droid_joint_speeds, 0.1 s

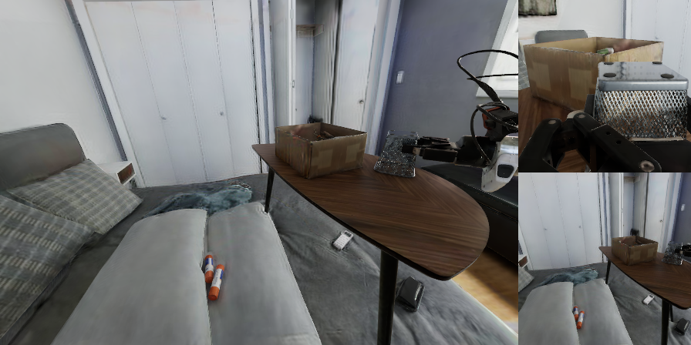R joints -7 14 -34 -143 105 87 27, 531 -113 78, 79 62 0, 62 -79 0, 78. Camera 130 441 257, 87 -27 -41, -31 -95 -4

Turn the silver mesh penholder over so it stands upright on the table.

[0.00, 0.00, 0.00, 0.00, 0.01, 0.02, 0.00, 0.43]
